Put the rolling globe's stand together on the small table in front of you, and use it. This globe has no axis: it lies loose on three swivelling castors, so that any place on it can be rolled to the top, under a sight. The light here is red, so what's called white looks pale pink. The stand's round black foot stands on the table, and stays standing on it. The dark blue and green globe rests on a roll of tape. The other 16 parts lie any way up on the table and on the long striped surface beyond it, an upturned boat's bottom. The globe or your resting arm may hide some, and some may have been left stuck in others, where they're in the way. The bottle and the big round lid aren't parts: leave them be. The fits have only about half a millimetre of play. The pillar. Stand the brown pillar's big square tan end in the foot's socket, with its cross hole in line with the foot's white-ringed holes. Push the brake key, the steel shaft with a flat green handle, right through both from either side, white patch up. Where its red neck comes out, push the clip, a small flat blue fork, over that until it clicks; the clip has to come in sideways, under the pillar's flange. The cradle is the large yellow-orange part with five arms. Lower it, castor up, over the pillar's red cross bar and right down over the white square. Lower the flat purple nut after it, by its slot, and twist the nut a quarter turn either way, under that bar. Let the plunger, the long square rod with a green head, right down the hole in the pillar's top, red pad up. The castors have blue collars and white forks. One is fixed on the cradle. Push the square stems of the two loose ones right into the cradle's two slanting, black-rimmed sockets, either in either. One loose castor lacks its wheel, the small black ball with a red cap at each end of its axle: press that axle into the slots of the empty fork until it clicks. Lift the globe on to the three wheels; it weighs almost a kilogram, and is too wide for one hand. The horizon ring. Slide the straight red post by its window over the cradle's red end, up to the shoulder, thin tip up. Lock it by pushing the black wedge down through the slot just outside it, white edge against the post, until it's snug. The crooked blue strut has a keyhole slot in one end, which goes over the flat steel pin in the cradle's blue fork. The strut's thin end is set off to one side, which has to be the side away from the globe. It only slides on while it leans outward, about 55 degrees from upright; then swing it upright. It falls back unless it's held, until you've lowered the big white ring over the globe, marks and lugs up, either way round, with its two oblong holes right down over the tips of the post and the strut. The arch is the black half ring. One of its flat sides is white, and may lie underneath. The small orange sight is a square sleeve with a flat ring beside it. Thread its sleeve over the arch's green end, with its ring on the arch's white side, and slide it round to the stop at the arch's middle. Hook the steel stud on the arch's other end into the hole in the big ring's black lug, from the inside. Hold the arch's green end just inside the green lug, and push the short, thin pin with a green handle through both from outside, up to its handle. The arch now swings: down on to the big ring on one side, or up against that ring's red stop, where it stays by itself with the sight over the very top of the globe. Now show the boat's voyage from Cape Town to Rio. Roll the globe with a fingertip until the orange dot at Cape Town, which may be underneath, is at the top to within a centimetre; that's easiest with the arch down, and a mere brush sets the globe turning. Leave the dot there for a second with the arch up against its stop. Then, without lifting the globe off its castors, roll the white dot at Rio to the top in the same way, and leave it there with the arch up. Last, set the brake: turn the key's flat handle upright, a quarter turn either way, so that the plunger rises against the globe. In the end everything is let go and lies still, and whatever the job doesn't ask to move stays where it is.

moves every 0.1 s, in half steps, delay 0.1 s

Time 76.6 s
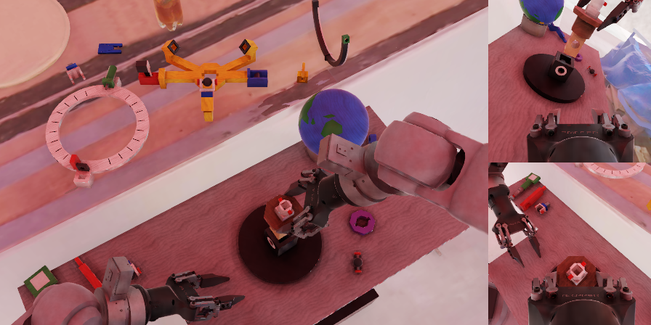C564 R515705329450586508517501598064e623620272 L498732304582549529553453429053e381669215

R506512503
R501500506
R501500504
R501500504
R503500505
R503502505
R501502504
R502502502
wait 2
R504502503
R504502503
R502506502502500500490
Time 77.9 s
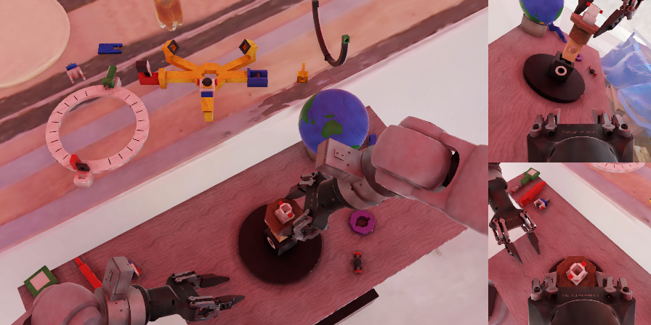C564 R515707329451587508517501598064e622618273 L498732304582549529553453429053e381669215

R503510505
R504510503e495474505
R504510501e492464509
R505506505
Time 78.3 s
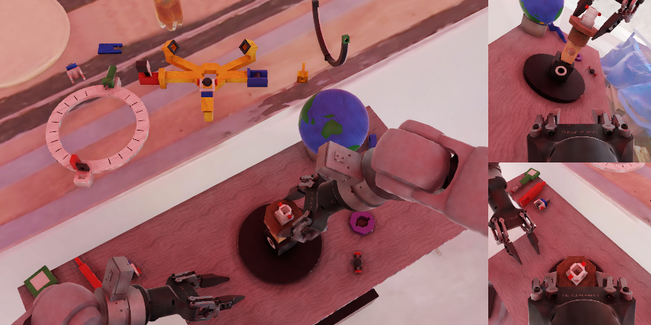C564 R515709329450586508517501599064e622617273 L498732304582549529553453429053e381669215

R504508503
R502506502e491474506
R502506502e488466508
R506508503
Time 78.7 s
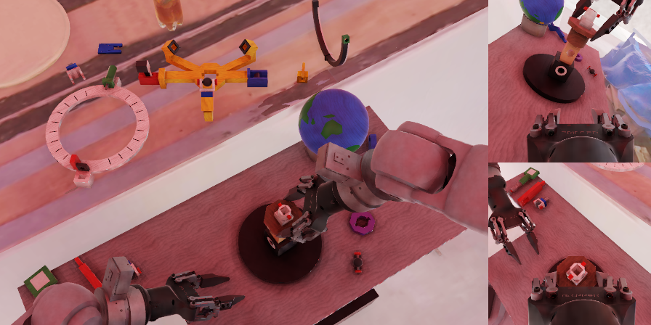C564 R515709330450586508517501599064e621613274 L498732304582549529553453429053e381669215

R507512503
R505516505
R507520503e486476509
R500500500500500500490
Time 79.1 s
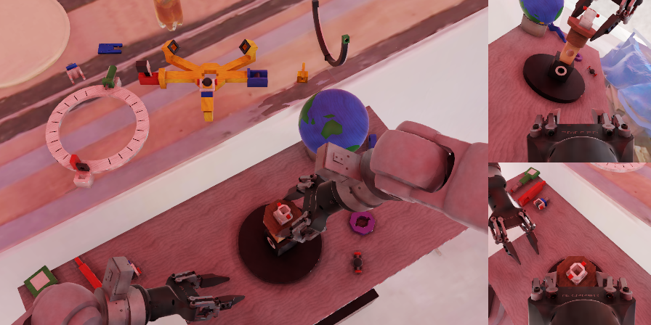C564 R515709330450586508517500599064e620610275 L498732304582549529553453429053e381669215

R500500500500500500490
hold
hold
hold
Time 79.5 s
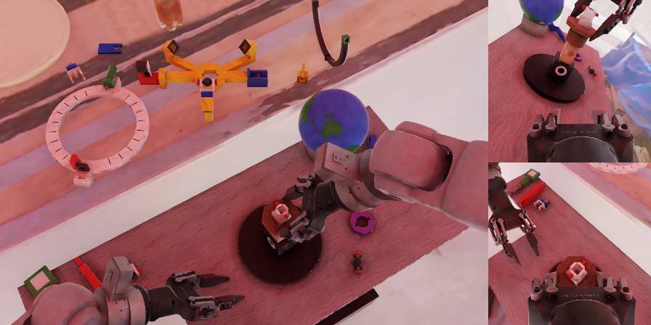C564 R514710330449586508517500599064e618607276 L498732304582549529553453429053e381669215

Re507516497
Re507516497
hold
hold
hold
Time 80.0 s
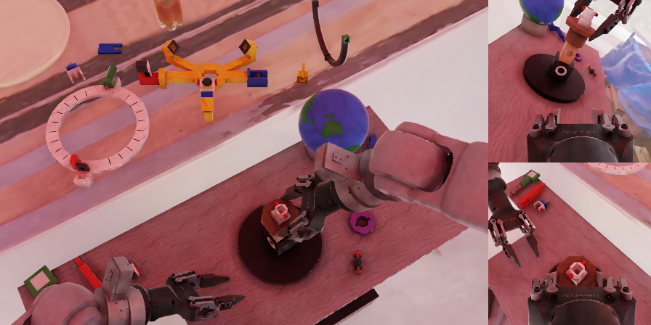C564 R514710330449585508517500599064e619609276 L498732304582549529553453429053e381669215

R506500501502500502490
R510496502
R512494500501502504490
R505494497e501478494
R502500498e494474501
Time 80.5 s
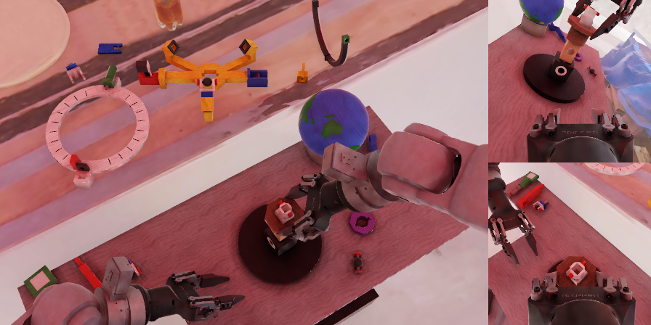C564 R515709330447584509517500598064e621609274 L498732304582549529553453429053e381669215

hold
R498502500
R498502502
R498504502
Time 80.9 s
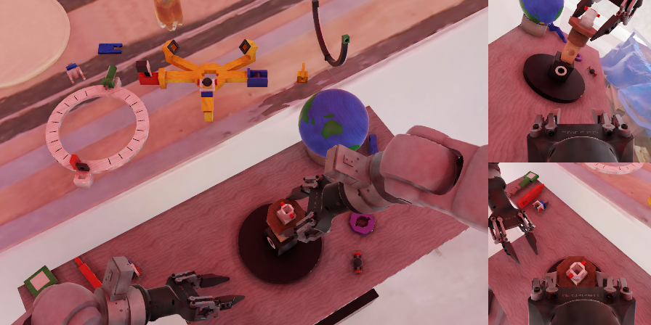C564 R516710330447584510518500598064e620606274 L498732304582549529553453429053e381669215

R498506500e491482506
R498506500e488480508
R500504500
R500506500
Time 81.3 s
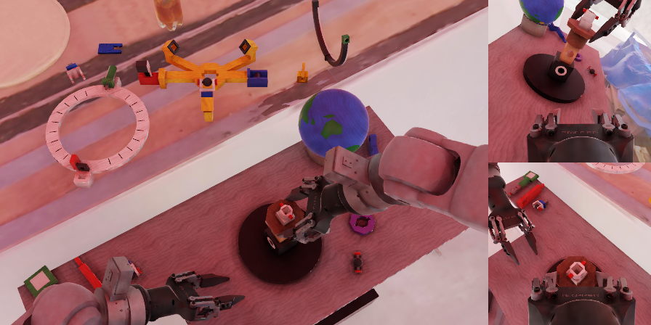C564 R516711330447584510518500598064e619604275 L498732304582549529553453429053e381669215

R500510500
R500512500
R498512500
R498514500e491494506
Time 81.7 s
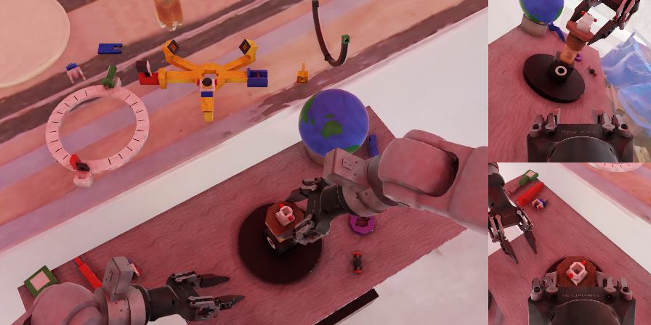C564 R516712330447584510518500598064e618605276 L498732304582549529553453429053e381669215

R500512500e491492506
R500510500
R500510502
R498512502
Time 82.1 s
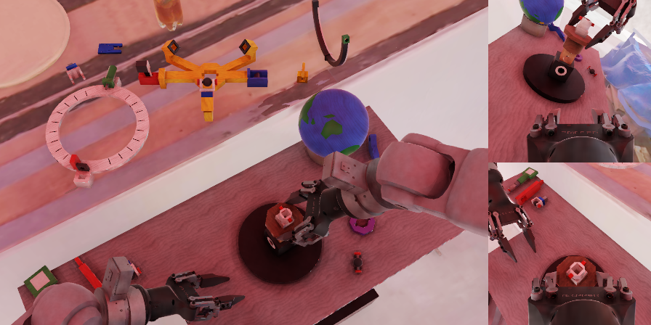C564 R516714330447584510518500598064e617604277 L498732304582549529553453429053e381669215

R498512500
R500512500
R500512500
R498512502
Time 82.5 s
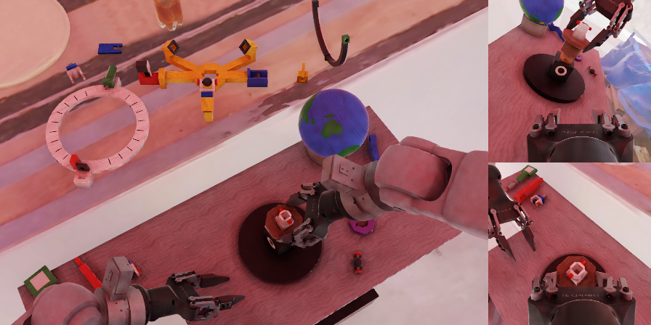C564 R516717330447584510518500598064e617606277 L498732304582549529553453429053e381669215

R498512502
R498512500
R498512500
R498512500
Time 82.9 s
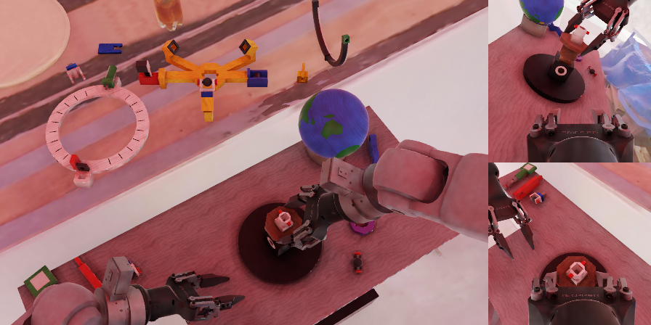C564 R515719330447584510518500598064e616607278 L498732304582549529553453429053e381669215

R498510502
R498510502
R498512502
R498512500
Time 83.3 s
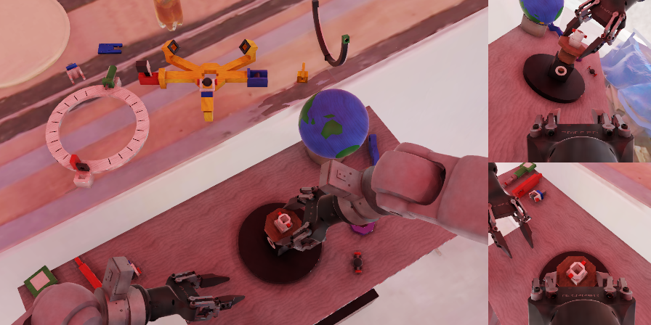C564 R515721330447584510518500598064e616608279 L498732304582549529553453429053e381669215

R500508500
R500500500
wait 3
R500500500500500500515
R500500500500500500515
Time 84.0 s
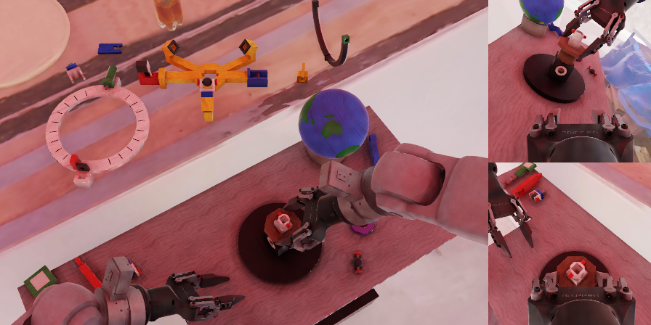C564 R515721330447584510518500598064e616608279 L498732304582549529553453429053e381669215

R500500500500500500514
R500500500500500500505
hold
hold
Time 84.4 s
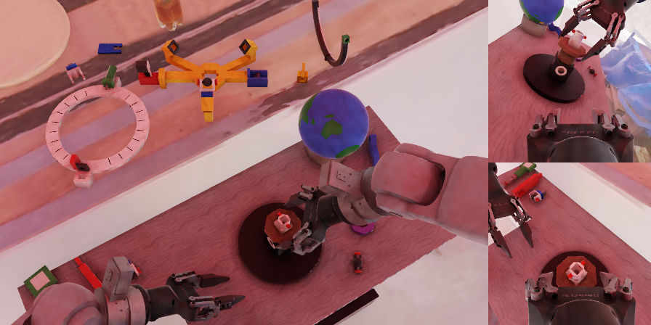C564 R515721330447584510518500598078e616608278 L498732304582549529553453429053e381668215

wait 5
R513480498 L473498501505512507486
R527460495 L447498500509526514486
R538460491504502499500 L413498507516538521490
R540474485508504500500 L399498505518546524500e438396586
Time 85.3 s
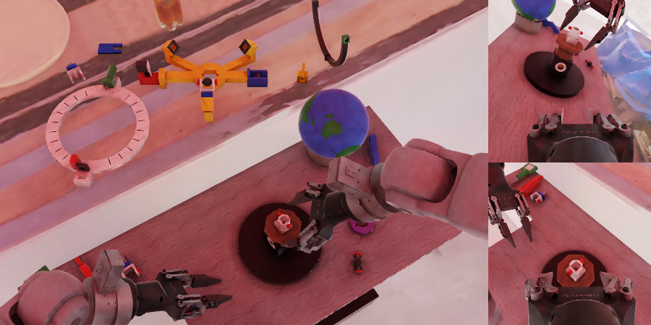C564 R519717330447584510518499598078e619606275 L491731303582553520545459421041e376661221

R541502469514506501500 L386498508521550529500e446388587
R542522463520510500500 L383498506521554529500
R548548444524512501500e566548421 L383496506521554529500
R552562433530514502500e569566409 L380498507521554529500
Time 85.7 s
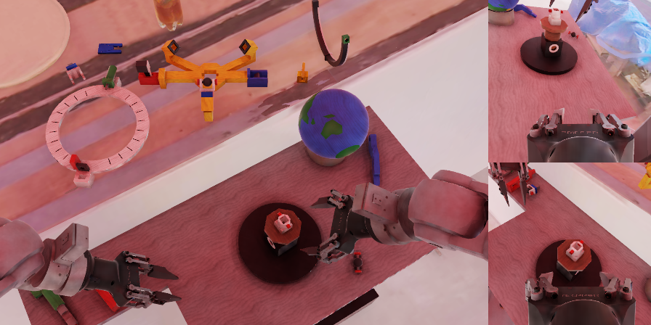C564 R527716328448582523523488597078e626605267 L472730303576565501521476405040e366643236

R551564428528516503500 L383496506521554529500
R544558431524514503500 L381496505521554529500
R535546448518512501500 L383496504521554529500
R527538456512508500500 L385496502521554527500
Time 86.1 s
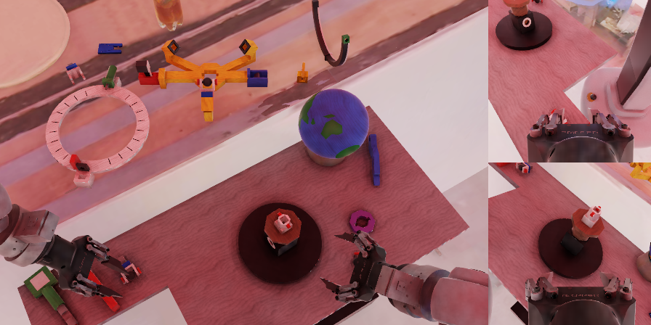C564 R537727318451574547532466588078e638616251 L448730304558580485485493401040e364625246

R511518476506504501500 L389492505521552527500
R503510486e505514485 L391492505519552526500
Re504510491 L405492504518548522500e499510475
L418494502517542520500
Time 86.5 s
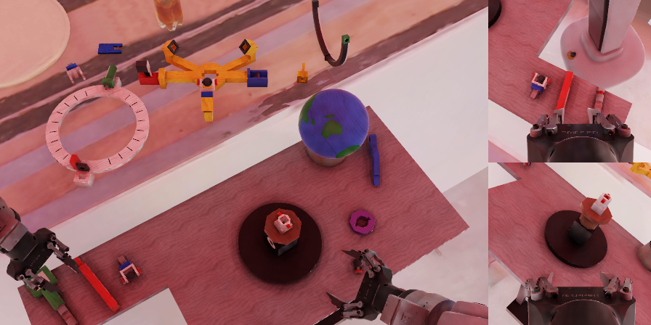C564 R541732313453571552536461585078e640620246 L421729304530593480445500417040e364629241

L439496498511532514500
L458496498508524510500
L478496498505512505500e498492491
L496498497e498486500
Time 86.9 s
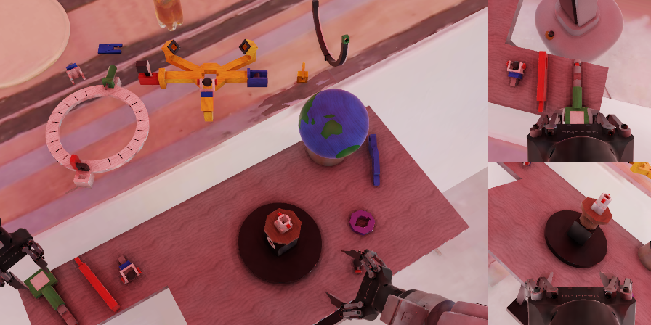C564 R541732313453571552536461585078e640621245 L408728305516597483429499430040e364631237

hold
L504500499
L504500499
hold
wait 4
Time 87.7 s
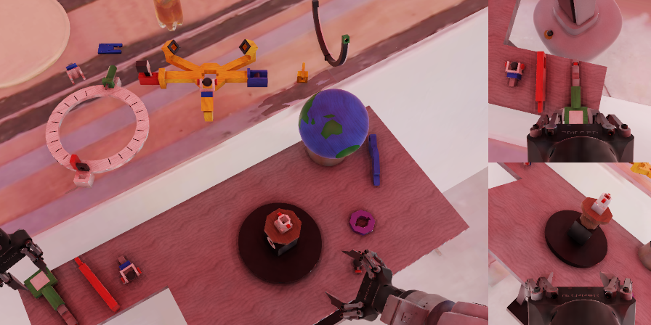C564 R541732313453571552536461585078e640621245 L408728304516597483428500431040e364629237

hold
L505522493501500504500
L511540486503500507500
L510532482
L507524487502502502500
L505526495
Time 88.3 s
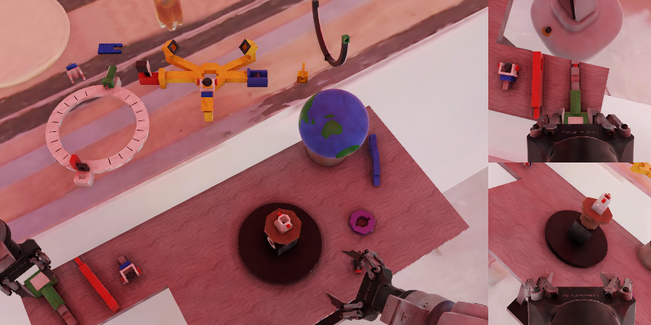C564 R541732313453571552536461585078e640621245 L410733302513598484428499431040e364629237

L508528489e499476518
L503522493e498474520
L499514496
L496512497
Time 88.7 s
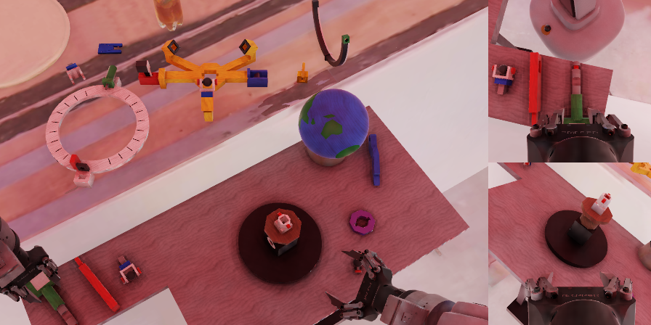C564 R541732313453571552536461585078e640621245 L411738301513598485428499431040e363625240

L496514499
L496516497
L496516499
L496514497
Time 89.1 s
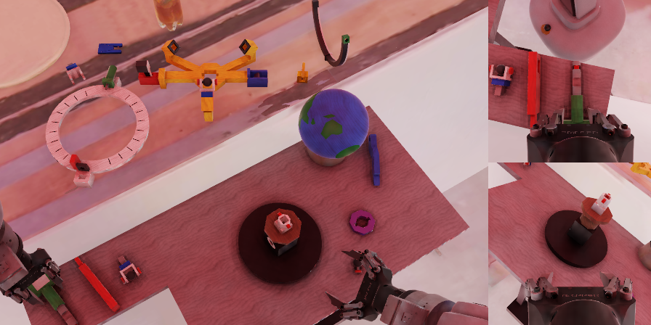C564 R541732313453571552536461585078e640621245 L412741301513598485428499431040e364624242

L494508499500500502460
L494502499500500502460
L496500501500500502472
L496500501500500502481
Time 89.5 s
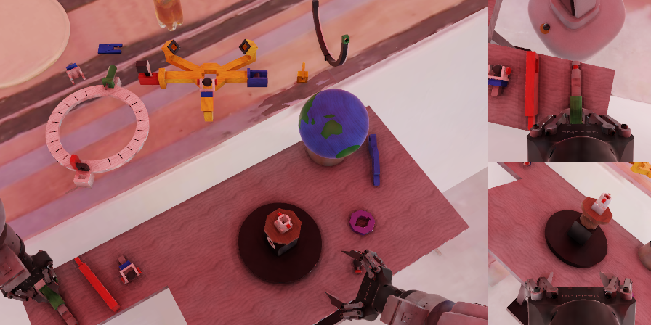C564 R541732313453571552536461585078e640621245 L412742300512598485427499431020e364623243

L498500502500500502481
L498500500500500500481
hold
hold
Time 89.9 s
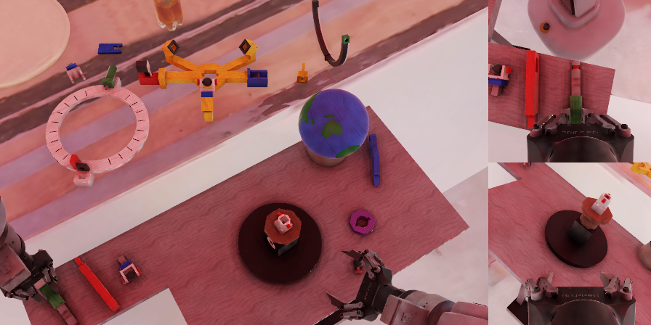C564 R541732313453571552536461585078e640621245 L412742301512598485428498431020e364623243

hold
hold
L498472500
L498444502
L506412509
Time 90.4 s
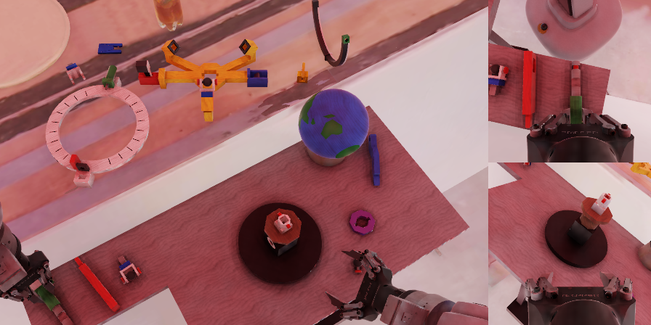C564 R541732313453571552536461585078e640621245 L410739300511598484428497431020e364625240

L507396507
L506402509
L507414507e499492485
L519442508502494500490e498476502
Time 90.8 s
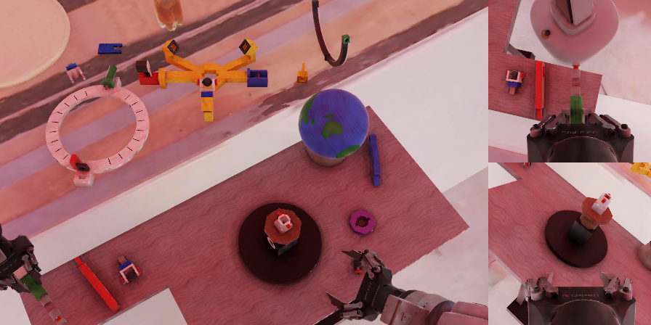C564 R541732313453571552536461585078e640621245 L411720300512598485428498431020e364630232

L529464506502486500490
L552490504500476498490
L568508507500468498490e498472532
L592520510500460498490e499462555
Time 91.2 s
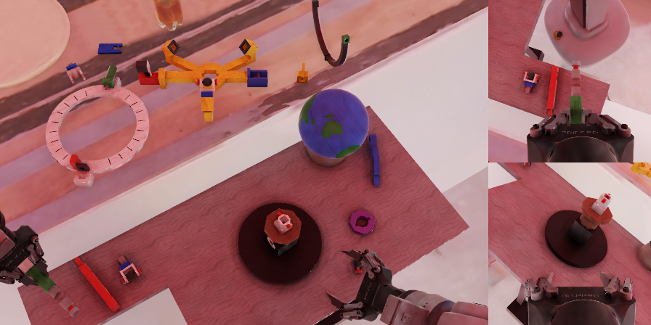C564 R541732313453571552536461585078e640621245 L418715302514598488439499421020e363627235

L606526508500452498490
L617530508500448498490
L617534506500446500490
L617534506500446500490
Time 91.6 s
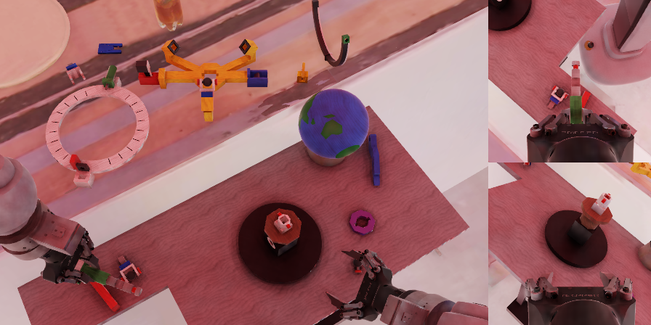C564 R541732313453571552536461585078e640621245 L437719305519598494467501406020e364620246

L615534504498446500490
L611534505498446500490
L598536519501434506490e632378679
L604544522502424511490e637442667
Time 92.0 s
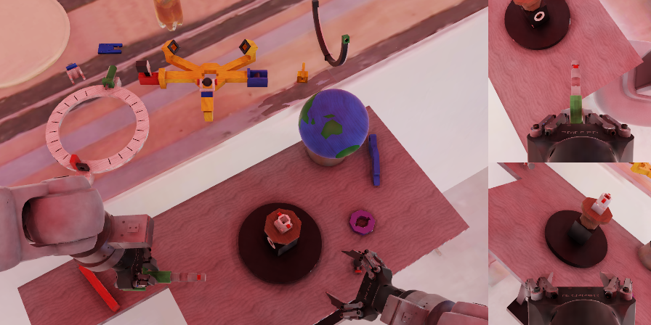C564 R541732313453571552536461585078e640621245 L465725307526597501504499400020e376606275

L619550519500420510490e648492663
L622550514500426508490e652514650
L618548513498430508490e657522635
L593536514498450508490e635516600
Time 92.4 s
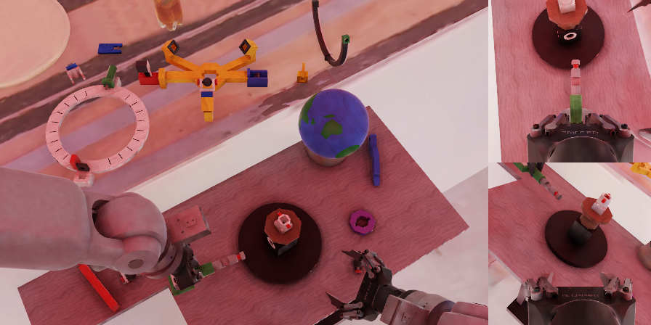C564 R541732313453571552536461585078e640621245 L484731310523597510543499410020e395600297

L568520519501474504490e602504563
L531506520502492500490
L506502513
L499500504
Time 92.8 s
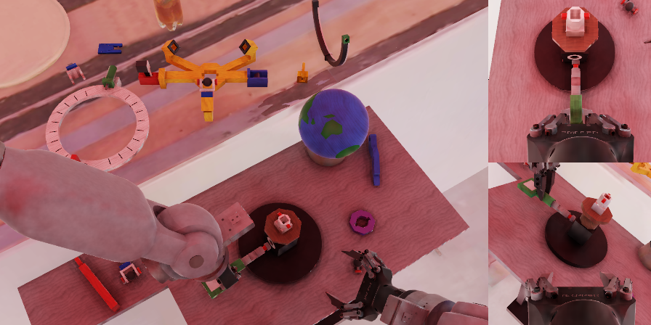C564 R541732313453571552536461585078e640621245 L495734312519597513558500418020e412601309

hold
hold
L503500505498502500490
L505502505496502499490
L504502511e523480507
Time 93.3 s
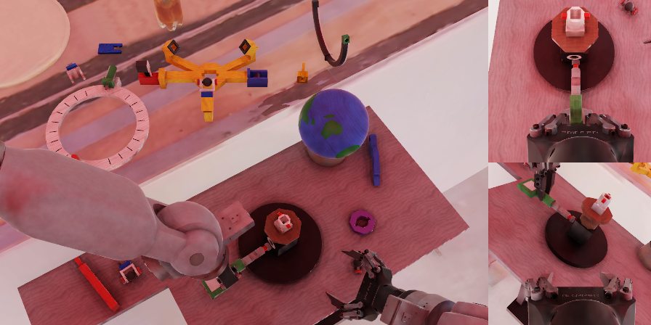C564 R541732313453571552536461585078e640621245 L495735312519597512557499418020e412601309

L506500509e529474508
L504500509
L503500507
L503500507
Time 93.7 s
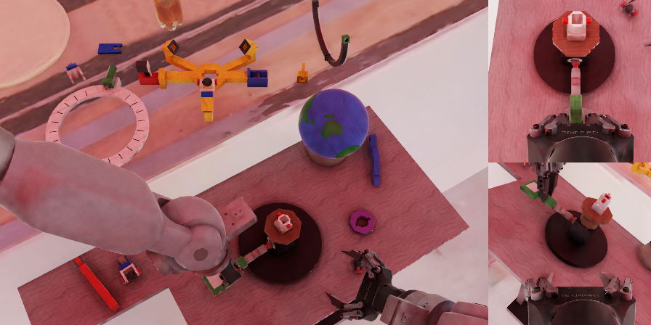C564 R541732313453571552536461585078e640621245 L496735314519597511557498418020e416598310

L505500505e526478505
L509500508e533476506
L512500511
L510500510
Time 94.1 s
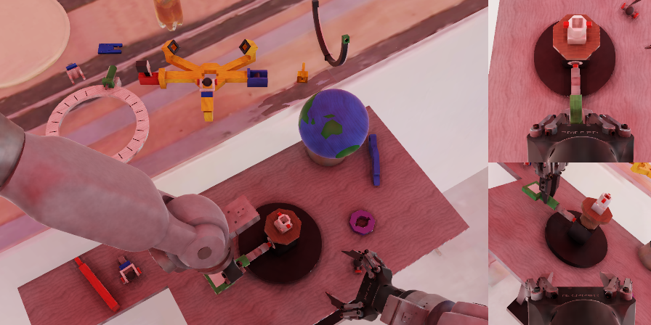C564 R541732313453571552536461585078e640621245 L497735314519597512557498418020e420595311

L512498511
L513500509e526488505
L513500509e527486505
L512500511
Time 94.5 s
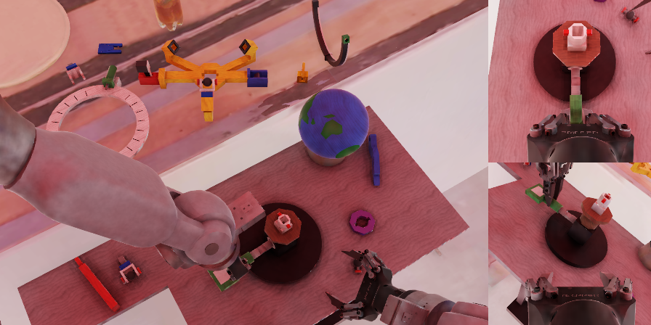C564 R541732313453571552536461585078e640621245 L499735316519597511557498418020e422594311

L514500511
L500500500500500500490
L500500500
hold
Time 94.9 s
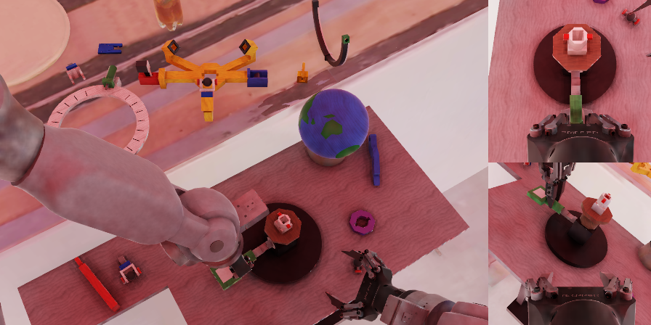C564 R541732313453571552536461585078e640621245 L500735316519598511557498418020e425593312

hold
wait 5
L506500503
L509500506
L509500506
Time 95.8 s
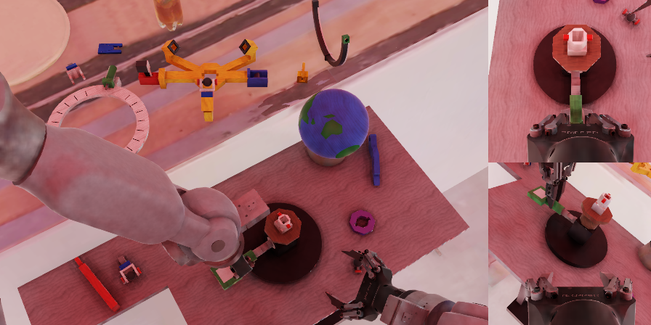C564 R541732313453571552536461585078e640621245 L501735317518598511557499418020e426593312

L509500506
L511500508e526486503
L509500506e526482501
L507498505
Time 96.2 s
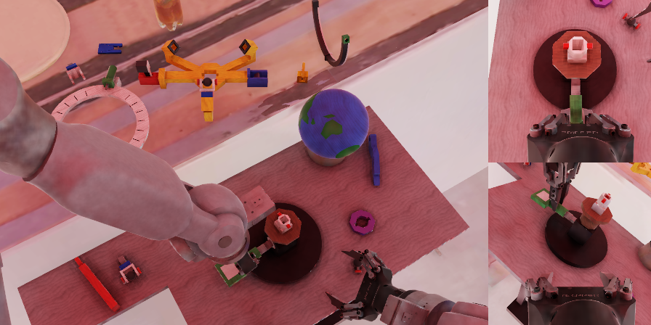C564 R541732313453571552536461585078e640621245 L503735318518598511557499418020e428593313

L509500506
L509500506
L509500508
L511498508e524488501
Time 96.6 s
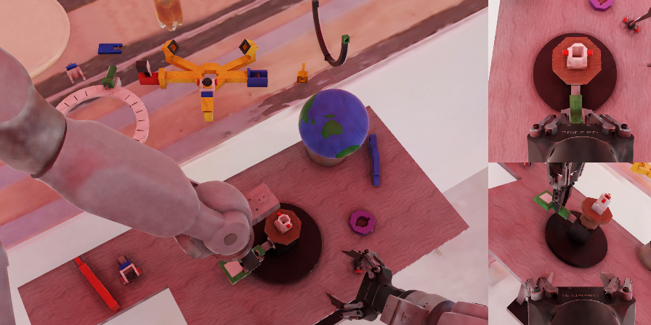C564 R541732313453571552536461585078e640621245 L504735319518598511557499418020e431591313

L509498506e526486501
L509500508
L511500508500500500490
L509498508
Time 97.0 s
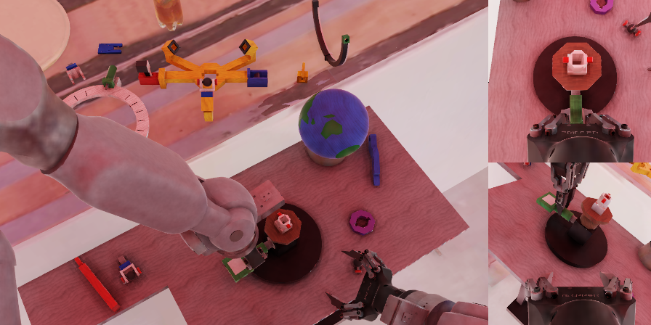C564 R541732313453571552536461585078e640621245 L506735320518598511557499418020e435590313

L509498508
L511498508
L511500508e518492500
L511498508500500500490e520492500
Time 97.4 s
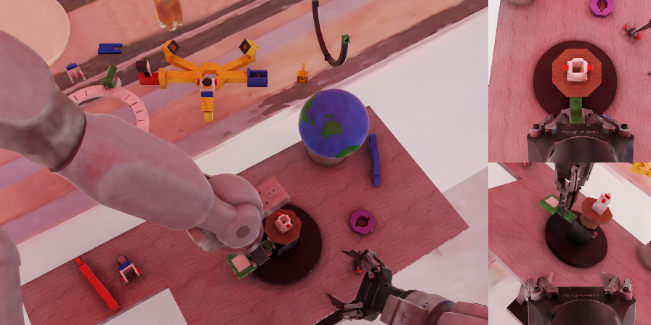C564 R541732313453571552536461585078e640621245 L507735321518598511557499418020e436590314

L511498508
L509498508
L507498505
L500500500500500500490
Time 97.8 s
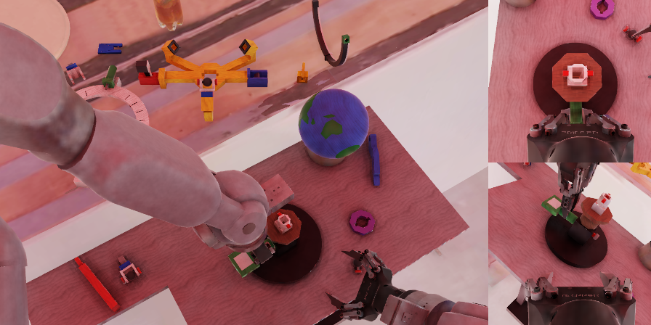C564 R541732313453571552536461585078e640621245 L509735322517598510557499418020e439589314

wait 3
L500500500500500500514
L500500500500500500514
L500500500500500500513
L500500500500500500505
